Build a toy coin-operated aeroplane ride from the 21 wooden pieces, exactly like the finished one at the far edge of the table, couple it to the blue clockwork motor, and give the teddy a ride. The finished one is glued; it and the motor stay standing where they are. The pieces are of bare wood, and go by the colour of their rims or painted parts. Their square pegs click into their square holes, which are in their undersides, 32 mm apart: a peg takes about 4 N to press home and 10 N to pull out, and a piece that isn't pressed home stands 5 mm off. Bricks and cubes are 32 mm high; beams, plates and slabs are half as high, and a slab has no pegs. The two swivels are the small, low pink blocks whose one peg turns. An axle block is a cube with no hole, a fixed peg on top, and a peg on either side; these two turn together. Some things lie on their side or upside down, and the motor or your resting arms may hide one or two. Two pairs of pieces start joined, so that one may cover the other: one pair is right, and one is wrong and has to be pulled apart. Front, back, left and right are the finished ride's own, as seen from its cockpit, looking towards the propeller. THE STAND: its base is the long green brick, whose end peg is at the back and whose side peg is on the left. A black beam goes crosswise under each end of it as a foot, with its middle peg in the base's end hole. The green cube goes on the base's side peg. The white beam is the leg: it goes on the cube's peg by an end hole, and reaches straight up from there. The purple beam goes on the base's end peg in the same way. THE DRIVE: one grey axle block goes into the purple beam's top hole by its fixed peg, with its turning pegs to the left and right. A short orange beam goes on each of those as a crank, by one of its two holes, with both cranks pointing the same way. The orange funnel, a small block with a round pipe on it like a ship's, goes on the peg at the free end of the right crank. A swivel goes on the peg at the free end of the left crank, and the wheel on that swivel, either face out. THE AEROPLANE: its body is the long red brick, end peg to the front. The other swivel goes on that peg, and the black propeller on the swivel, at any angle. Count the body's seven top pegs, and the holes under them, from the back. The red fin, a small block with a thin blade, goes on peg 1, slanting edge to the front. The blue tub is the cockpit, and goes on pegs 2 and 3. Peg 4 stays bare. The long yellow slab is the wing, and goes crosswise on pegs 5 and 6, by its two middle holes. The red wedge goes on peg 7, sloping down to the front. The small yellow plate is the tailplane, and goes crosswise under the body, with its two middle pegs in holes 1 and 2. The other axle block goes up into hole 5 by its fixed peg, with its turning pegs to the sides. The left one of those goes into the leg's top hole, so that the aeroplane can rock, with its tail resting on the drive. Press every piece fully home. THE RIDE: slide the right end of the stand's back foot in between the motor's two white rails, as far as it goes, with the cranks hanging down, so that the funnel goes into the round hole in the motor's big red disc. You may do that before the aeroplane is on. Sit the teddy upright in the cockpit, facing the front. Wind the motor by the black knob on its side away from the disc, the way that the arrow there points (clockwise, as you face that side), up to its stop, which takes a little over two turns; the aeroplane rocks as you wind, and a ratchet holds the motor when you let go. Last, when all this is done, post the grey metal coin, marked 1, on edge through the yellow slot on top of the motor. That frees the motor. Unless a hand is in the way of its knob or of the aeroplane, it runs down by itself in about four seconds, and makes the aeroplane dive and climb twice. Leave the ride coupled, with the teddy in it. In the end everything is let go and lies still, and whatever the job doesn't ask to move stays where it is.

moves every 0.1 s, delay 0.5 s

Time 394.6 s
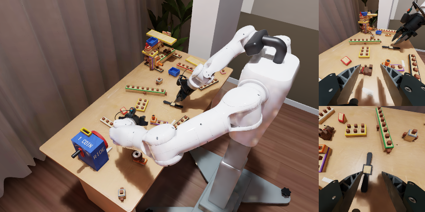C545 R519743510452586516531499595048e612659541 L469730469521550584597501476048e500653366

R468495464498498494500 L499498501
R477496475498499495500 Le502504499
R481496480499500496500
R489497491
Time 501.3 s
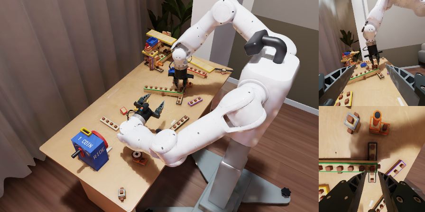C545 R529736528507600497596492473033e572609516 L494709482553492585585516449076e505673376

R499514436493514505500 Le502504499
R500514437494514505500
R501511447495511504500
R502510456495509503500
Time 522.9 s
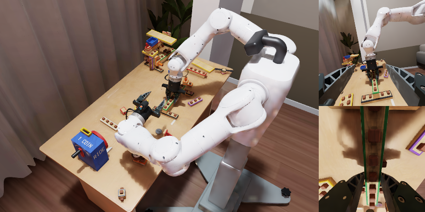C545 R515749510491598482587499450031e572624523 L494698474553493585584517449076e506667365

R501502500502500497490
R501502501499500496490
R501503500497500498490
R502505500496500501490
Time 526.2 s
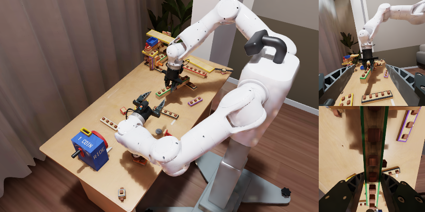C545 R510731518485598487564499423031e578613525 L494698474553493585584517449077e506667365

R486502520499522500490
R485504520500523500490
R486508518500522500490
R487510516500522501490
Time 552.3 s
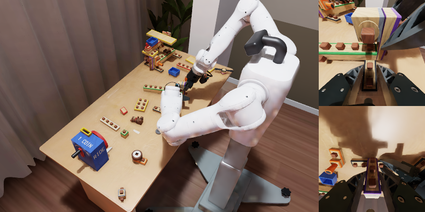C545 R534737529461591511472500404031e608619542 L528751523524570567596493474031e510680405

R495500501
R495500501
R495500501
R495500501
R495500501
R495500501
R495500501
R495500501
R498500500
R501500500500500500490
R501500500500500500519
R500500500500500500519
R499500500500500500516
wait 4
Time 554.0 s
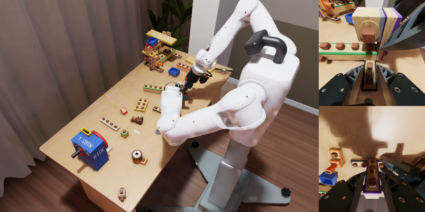C545 R534737529461591511472500404039e608619542 L528751523524570567596493474031e510680405

L500500500500500500520
L500500500500500500519
L499500500500500500516
L496496502
L496496502
L497497502
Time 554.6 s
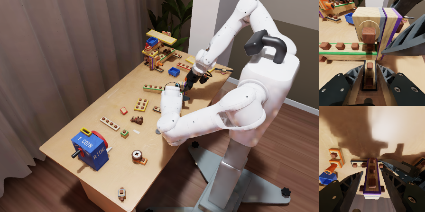C545 R534738529461592511472500404048e608619542 L528751523524570567596493474031e510680405

L498498501
R504489499 L497491494
R509479498 L495484486
R509475499497505502500 L487478475499498500500
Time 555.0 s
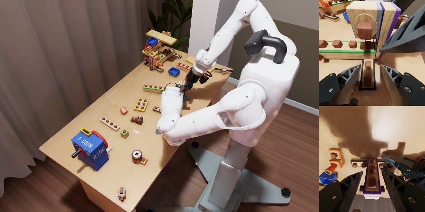C545 R534738529461592511472500404048e608619542 L528752522524571567596492473048e510680405

R507477500495511503500 L480476467498496500500
R502479501491519504500 L470477458497493500500
R497480501488523506500 L465479453497491500500
R493481503487525507500 L462482450496490501500
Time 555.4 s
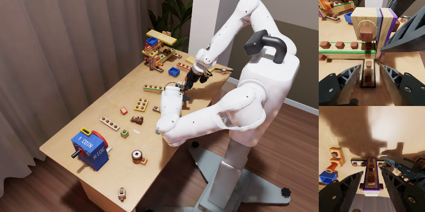C545 R535735529461592511473500404048e610618542 L528750521524570567596493473048e509679402

R493483503487525507500 L463484449495491500500e501487453
R491483503487525506500 L464485451496491500500e504486456
R490484503487525506500 L464485453496490500500
R487486504487525506500e510514503 L471488459496492500500
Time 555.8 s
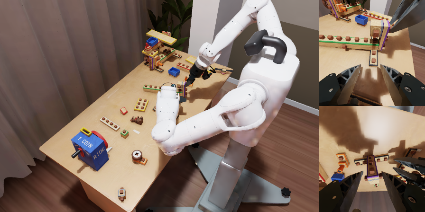C545 R537726528460591509454489412048e619616542 L518741507519573566598491481048e505674388

R487490505487525506500e507515503 L475489467497494501500
R486493505487526506500 L482493475498496500500
R486496505487525505500 L486494481498497500500
R484498505487525505500 L493496490
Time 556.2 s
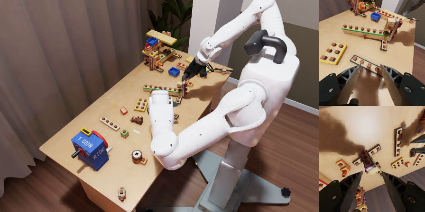C545 R534719529454589508428468438048e626619543 L503734487511577563599491494048e504668370

R483500505487525505500 L498498498
R484504504488525503500
R484507504488526502500
R485510503488526501500
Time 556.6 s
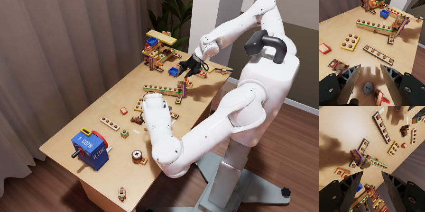C545 R528715531450586509415453476048e628623544 L494731474505580560600491503048e506663361

R487513502488526500500e483522502
R489516502488525499500e483524501 Le498493500
R490518500488525498500 Le497493500
R492519501488526497500 L498500499
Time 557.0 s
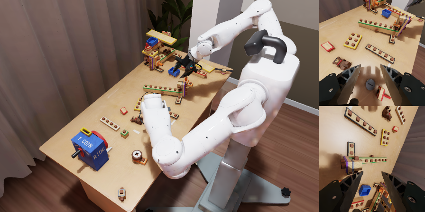C545 R521715533449585513417447518048e623627545 L493730473505580560600491504048e506661359

R492518500488526497500
R493520500488526497500
R493520499488526497500
R495521499488526496500e477504494
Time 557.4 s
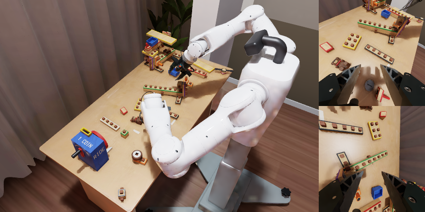C545 R516718535453587517430452552048e617633545 L493730473505580560599491504048e505661360

R494518502489526496500
R493517503490526497500
R494518501489526497500
R495519500489524497500e482506493
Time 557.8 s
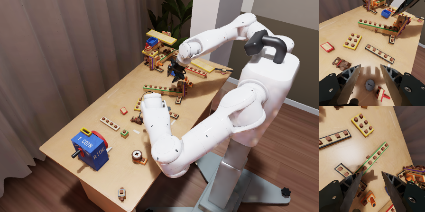C545 R512726536464592517459468586048e609643544 L493730473505580560600491504048e505660360

R494517501490523497500e481499493 Le498494500
R496512504493518497500 Le498494500
R496509503495514498500
R499506501497507499500
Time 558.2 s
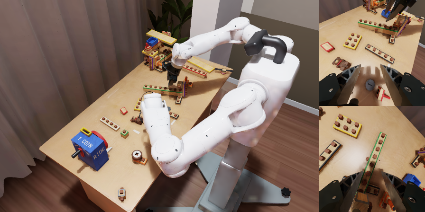C545 R510733536475596513495485599048e601647542 L493730473505580560600491504048e505660360

R499503500e496496499
Re498494500
hold
hold
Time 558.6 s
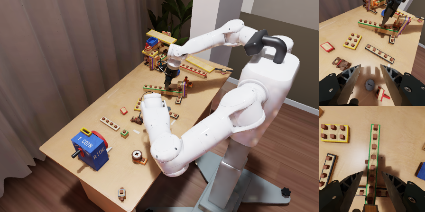C545 R508738536481598507522498598048e595649539 L493730473505580560600491504048e504659360

hold
hold
R499510500
R497520501
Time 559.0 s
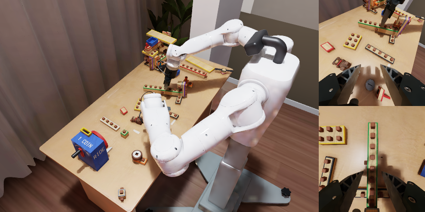C545 R508740537482598505528500596048e594648539 L493730473505580560600491504048e504658360

R498524500
R499522499
R499517500e490498495
R499513500e490495496
R499506503
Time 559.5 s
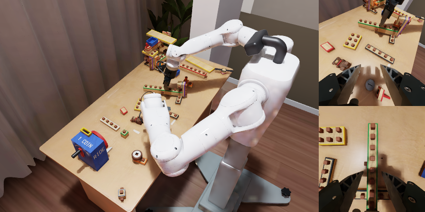C545 R507740537481598505528500596048e593649538 L493730473505580560600491504048e504658360

R498502501
R500501501499500500460
R500500500499500500460
R501500501500500500465
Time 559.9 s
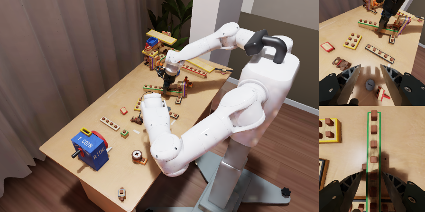C545 R506750537482598505528501596048e590651536 L493730473505580560600491504048e504658360

R501500501500500500470
R501500501500500500470
R501500500500500500470
Re498496500
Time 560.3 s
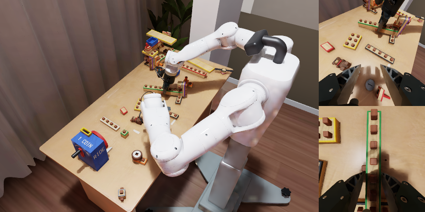C545 R506750537482598504528501596033e588651536 L493730473505580560600491504048e504658360

Re498496500
hold
hold
hold
R500490500
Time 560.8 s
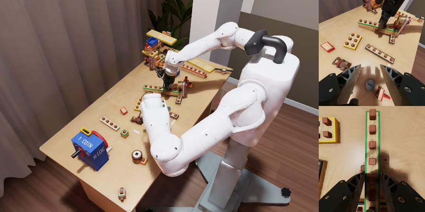C545 R506750537482598504528501596031e589651536 L493730473505580560600491504048e504658360

R500479500
R500476500500492501490
R499478499500484502490
R503482496499481502490e505477505
R505484495499480502490e503474504
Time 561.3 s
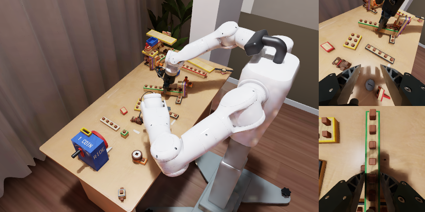C545 R506750537482598504528501596031e589649536 L493730473505580560600491504048e504658360

R506484496501479502490
R506485494501479502490
R508489491500479502490
R509492491499479501490
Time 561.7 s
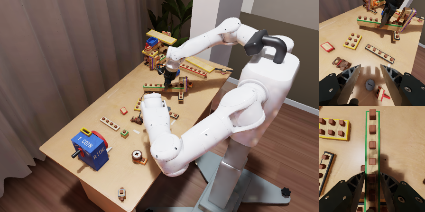C545 R507743535481598500512502599031e591645538 L493730473505580560600491504048e504658360

R510494490499479501490e499480498
R509495489500479502490e498481498
R510498489501478501490
R510500488500478501490
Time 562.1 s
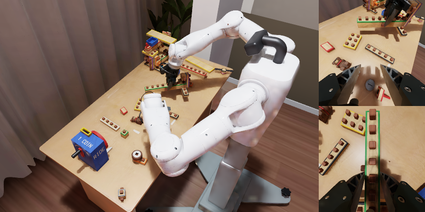C545 R510738532480598494481502598031e592637539 L493730473505580560600491504048e504658360

R510503489499479501490
R509505489499479501490
R508508491500479501490
R507509492500479501490
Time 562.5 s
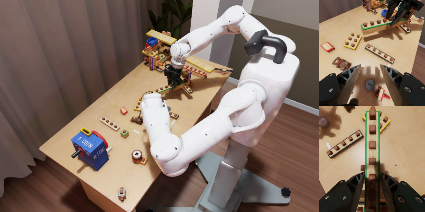C545 R514737527481597487452502588031e593631539 L493730473505580560600491504048e504658360

R506509494500482501490
R505508495500485501490e497507499
R503505497500492500490e500506501
R500501498
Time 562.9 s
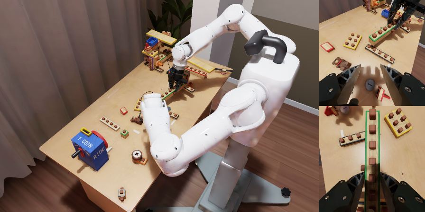C545 R518739523484597481427502568031e592629538 L493730473505580560600491504048e504658360

R498498500
R498498501
R499498501
hold
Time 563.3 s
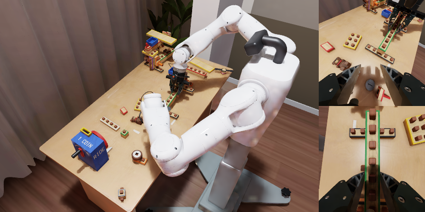C545 R521743520488597478413500549031e590629537 L493730473505580560600491504048e504658360

hold
hold
hold
hold
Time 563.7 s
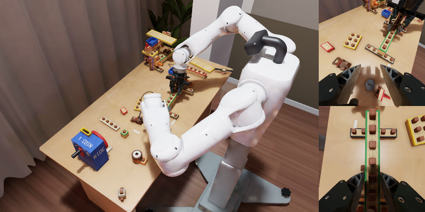C545 R521743520489597478412501548031e590630537 L493730473505580560600491504048e504658360

R500503498
R500506497499501500490
R501507498
R500506500
R500504501
R500504500
R500504500
R500504500
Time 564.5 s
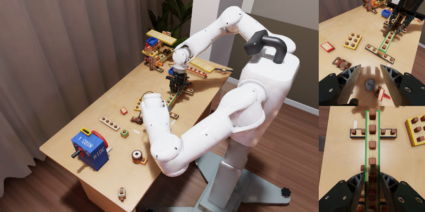C545 R521743520488597477413501549031e590631538 L493730473505580560600491504048e504658360

R499504500
R499504500
R499504501
R499504501
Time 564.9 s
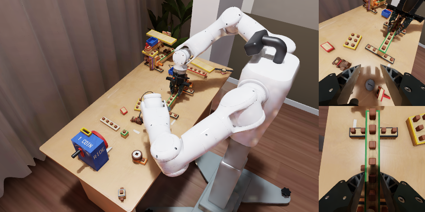C545 R521745520488597477413501549031e590632537 L493730473505580560600491504048e504658360

R499503500
hold
hold
hold
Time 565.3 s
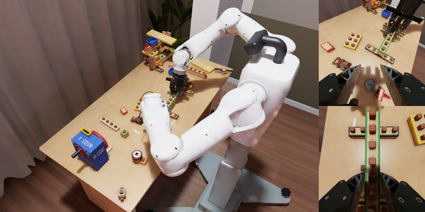C545 R521746520488597477413501549031e589632537 L493730473505580560600491504048e504658360

R500499500
R500496500
R500496500
R500496501501500499490
R500498501
R500500500
hold
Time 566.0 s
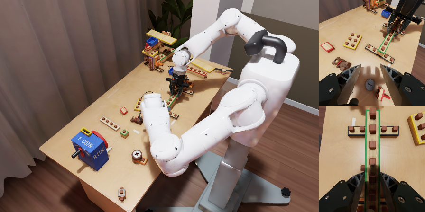C545 R521746520488597477413501549031e589633537 L493730473505580560600491504048e504658360

R501502500
R501503500
R500503500
R500504501
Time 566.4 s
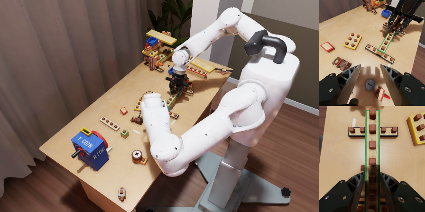C545 R521745520489597478413501549031e589632537 L493730473505580560600491504048e504658360

R500504501
R500503500
hold
hold
hold
